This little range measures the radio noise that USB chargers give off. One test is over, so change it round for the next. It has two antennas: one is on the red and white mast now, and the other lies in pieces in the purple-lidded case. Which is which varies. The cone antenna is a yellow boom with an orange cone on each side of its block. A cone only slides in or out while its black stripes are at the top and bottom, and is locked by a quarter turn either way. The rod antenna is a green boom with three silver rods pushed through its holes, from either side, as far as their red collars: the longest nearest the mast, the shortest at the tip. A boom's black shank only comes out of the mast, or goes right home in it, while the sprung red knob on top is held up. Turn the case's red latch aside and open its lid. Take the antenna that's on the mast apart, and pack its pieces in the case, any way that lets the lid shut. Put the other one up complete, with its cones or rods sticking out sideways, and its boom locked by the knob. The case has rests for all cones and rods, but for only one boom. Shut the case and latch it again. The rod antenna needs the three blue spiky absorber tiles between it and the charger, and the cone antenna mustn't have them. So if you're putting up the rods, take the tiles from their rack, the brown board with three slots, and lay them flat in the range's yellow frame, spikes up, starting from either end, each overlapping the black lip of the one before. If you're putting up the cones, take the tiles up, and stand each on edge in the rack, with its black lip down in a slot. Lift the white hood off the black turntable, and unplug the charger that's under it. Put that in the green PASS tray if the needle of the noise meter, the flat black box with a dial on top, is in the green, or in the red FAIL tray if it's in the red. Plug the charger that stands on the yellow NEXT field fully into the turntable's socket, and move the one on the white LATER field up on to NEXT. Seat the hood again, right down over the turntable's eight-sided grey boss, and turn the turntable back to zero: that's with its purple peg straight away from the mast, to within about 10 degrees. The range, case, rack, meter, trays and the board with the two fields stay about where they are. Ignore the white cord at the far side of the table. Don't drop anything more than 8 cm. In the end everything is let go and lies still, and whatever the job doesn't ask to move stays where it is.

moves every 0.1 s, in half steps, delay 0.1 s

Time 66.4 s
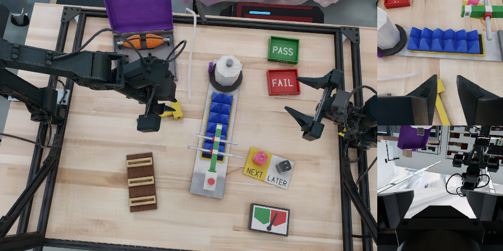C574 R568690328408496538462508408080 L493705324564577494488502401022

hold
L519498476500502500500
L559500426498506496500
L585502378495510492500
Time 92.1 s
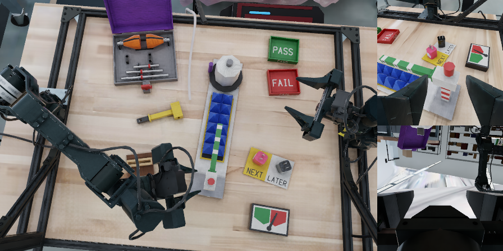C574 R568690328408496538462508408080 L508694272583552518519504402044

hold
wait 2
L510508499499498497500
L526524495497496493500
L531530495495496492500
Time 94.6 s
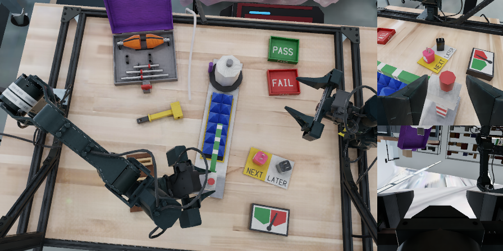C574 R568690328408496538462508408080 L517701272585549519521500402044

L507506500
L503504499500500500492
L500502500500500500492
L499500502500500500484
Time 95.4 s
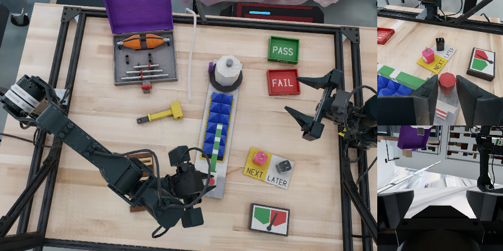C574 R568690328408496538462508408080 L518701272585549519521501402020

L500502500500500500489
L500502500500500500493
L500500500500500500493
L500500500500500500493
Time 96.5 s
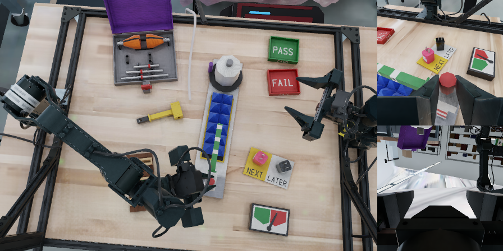C574 R568690328408497538462509408080 L518702272585550518521501402018

R487488483514488476500
R482486480515484472500
R478482478517482468500
R476484474519478465500
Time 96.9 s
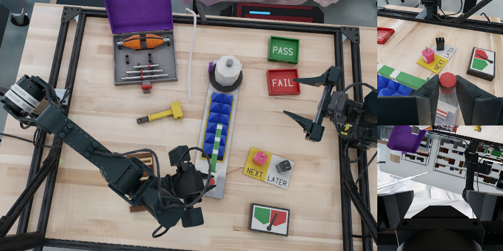C574 R565687324405511530474525407080 L518702272585550518521501402018

R473484472521474461500
R466486468522470460500
R461486467520468459500
R457490467519464458500
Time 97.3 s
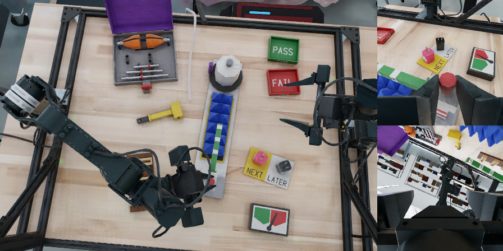C574 R558684318407534516500542409080 L518702272585550518521501402018

R453494465516462458500
R452498464515458460500
R450502463512456461500
R447506464509456461500
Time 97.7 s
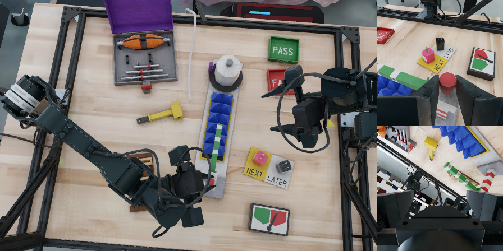C574 R548684311420561497538546419080 L518702272585550518521501402018

R446512463507456465500
R447518464502456466500
R449522465498454468500
R450526467496456472500
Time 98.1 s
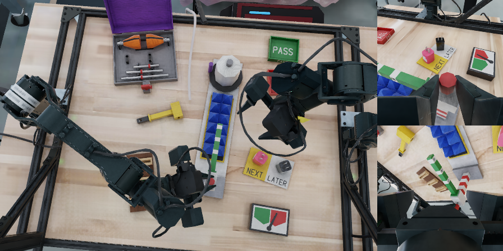C574 R537688303442578478570534438080 L518702272585550518521501402018

R451528468492460474500
R455530470490462478500
R460532474489464479500
R463534476488468481500
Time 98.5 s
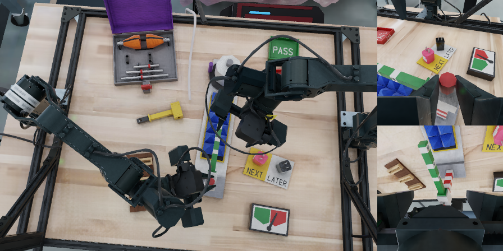C574 R527695296466585460590517459080 L518702272585550518521501402018

R468532476486472485500
R471530478485476486500
R475528483487480490500
R480526486488482493500
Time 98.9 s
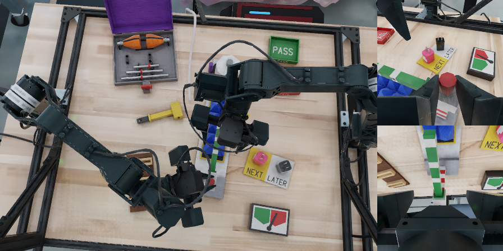C574 R521702291484583447597503476080 L518702272585550518521501402018

R486520489490486494500
R489514491493490496500
R494508494497496498500
hold
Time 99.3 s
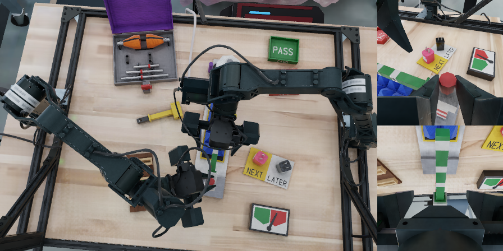C574 R518706289492580441599498484080 L518702272585550518521501402018

hold
hold
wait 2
R499500502500500500460
R500500500500500500460
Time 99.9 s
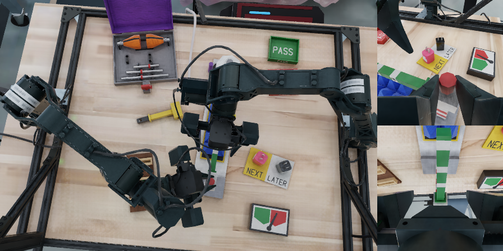C574 R518706289492580441599498484074 L518702272585550518521501402018

R501504498500500500464
R501508498500500500484
R499510497500502500494
R500508496
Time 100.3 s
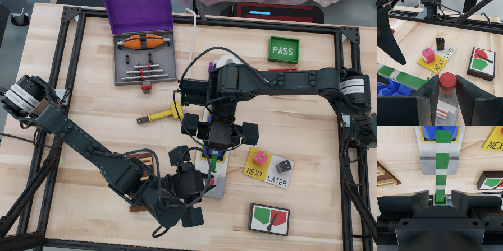C574 R518708289493580441599498484033 L518702272585550518521501402018

R500508496
R499506497
R499506497
R499508497
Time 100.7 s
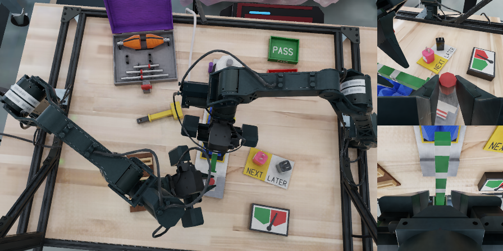C574 R518709288492580441599498484033 L518702272585550518521501402018

R500508496500502500500
R499506497
R499506497
R499508497
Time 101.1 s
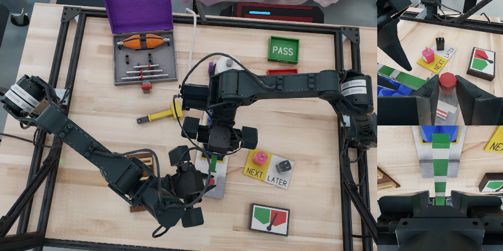C574 R518711287492580441598497483033 L518702272585550518521501402018

R499504497500502500467
R500502500500502500467
R500498500500500500480
R500498500500500500487
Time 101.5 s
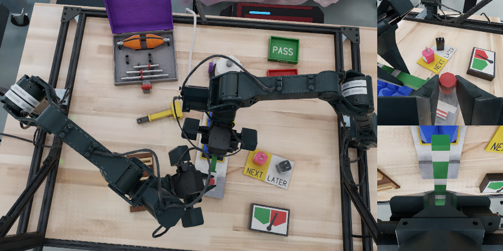C574 R518712287491580441598497482014 L518702272585550518521501402018

R500498500500500500487
R500498500500500500487
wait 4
L500494500
L500490500
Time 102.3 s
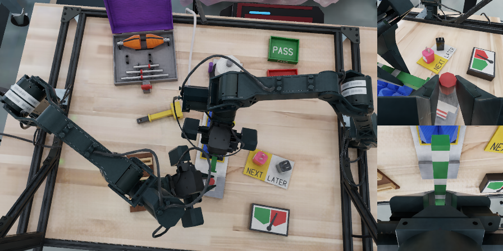C574 R518712287492580441598497482014 L518702272585550518521501402018

L500488500
L500486500
L500488500
L500494500
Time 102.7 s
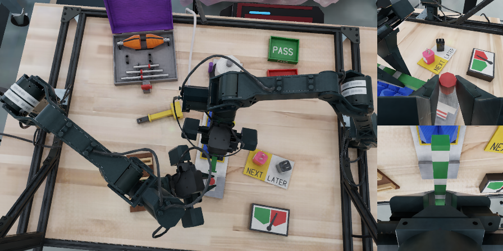C574 R518712287492580441598497482014 L518700272585550519521501402018

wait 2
R500498504502500501490
R502498508504500500490
R502500508
R504500509
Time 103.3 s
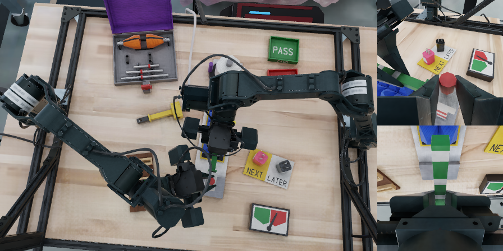C574 R519712288492581442598497482014 L518700272585550519521501402018

R503502511503500499490
R503502511
R501500510
R502500508
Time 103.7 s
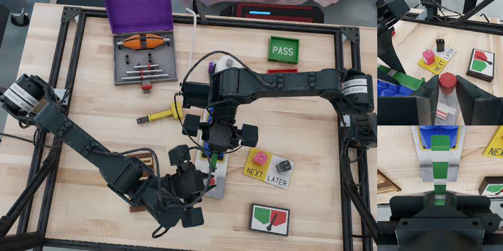C574 R519712290492582443598497482014 L518700272585550519521501402018

R501500510
R501500510
R501502510
R503502511
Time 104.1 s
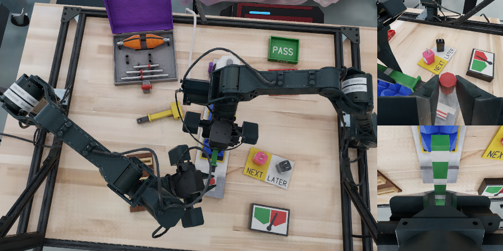C574 R519711291492582443598497482014 L518700272585550519521501402018

R501500510
R502502508
R502502508
R503502511
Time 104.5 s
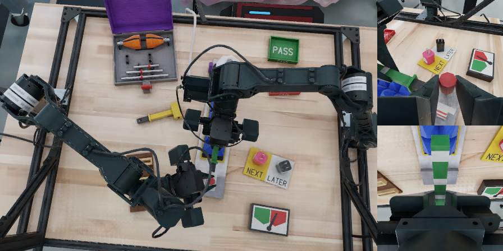C574 R519711293492582443598497482014 L518700272585550519521501402018

R503502511
R502502508
R502502508
R501500510
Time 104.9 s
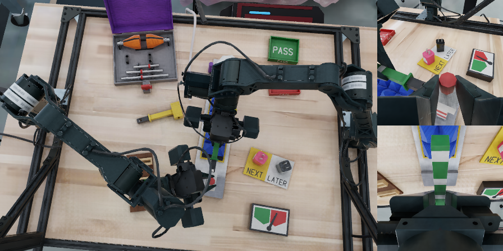C574 R520711295492582443598498482014 L518700272585550519521501402018

R503502511
R501502510
R504502509
R502502508
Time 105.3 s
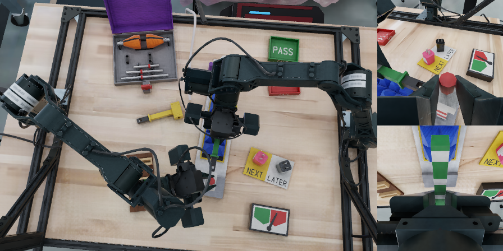C574 R520711297492582443598498482014 L518700272585550519521501402018

R502502508
R501502505
R501502503
hold
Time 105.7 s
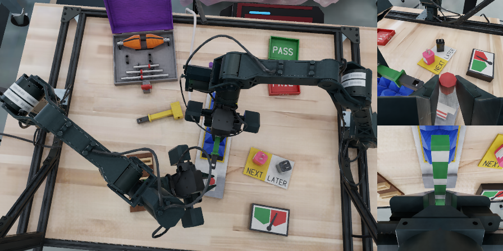C574 R520711299492582443598498482014 L518700272585550519521501402018

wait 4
L500504500
L500506500
L500508500
L500510500
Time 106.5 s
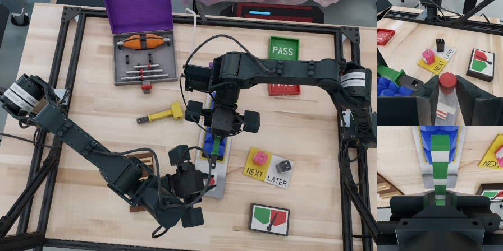C574 R520711299492582443598497482014 L518700272585550518521501402018

L500512500
L500510500
L500504500
hold
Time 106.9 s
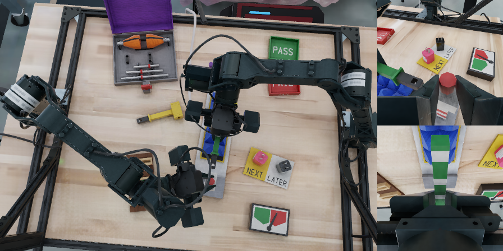C574 R520711299492582443598497482014 L518701272585550518521501402018

hold
hold
L500502500500500500517
L500502500500500500517
L500504500500500500513
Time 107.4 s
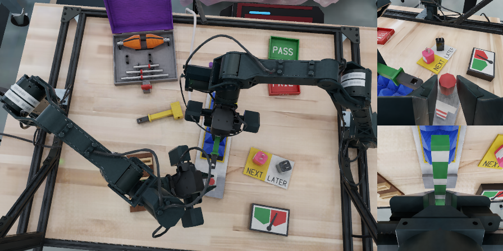C574 R520711299492582443598497482014 L518701272585550518521500402027

L499504502
hold
hold
hold
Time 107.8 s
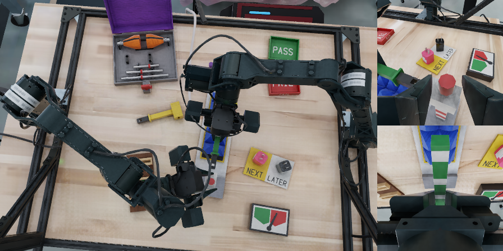C574 R520711299492582443598497482014 L518701272585549518521500402034

L488482497
L476458497
L476456497
L483466497
L485474498
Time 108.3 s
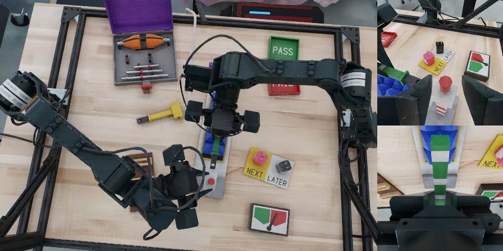C574 R520711299492582443598497482014 L515695271585549518521500402034

L485472498
L492482498
L498494499
hold
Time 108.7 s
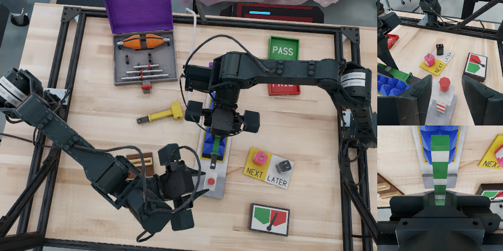C574 R520711299492582443598497482014 L512690271585549518521500402034

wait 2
R500502500501498503490
R496504502505496508490
R491504507510490515490
R488504509514486523490
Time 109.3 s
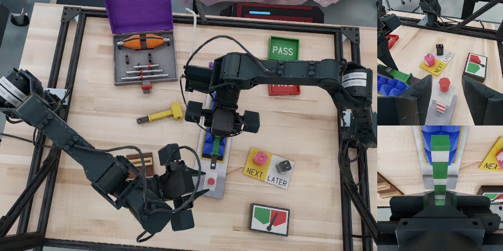C574 R520712299490582444599501484014 L513690271585549518521500402034

R484506511519482530490
R479504515524480538490
R477500519528478543490
R474496520531476545490
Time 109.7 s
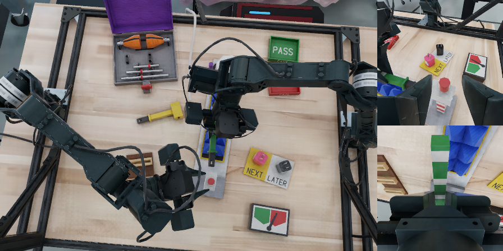C574 R517713301481586452598520496014 L513690271585549518521500402034

R473492518535476547490
R473488521540476550490
R475480522542476551490
R477474523543478552490
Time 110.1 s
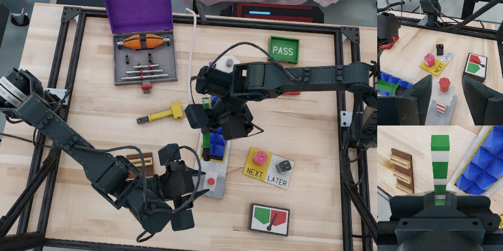C574 R511710305457585469582551524014 L513690271585549518521500402034

R479468523544480550490
R483464520546482548490
R489458519547486547490
R495456520546490544490
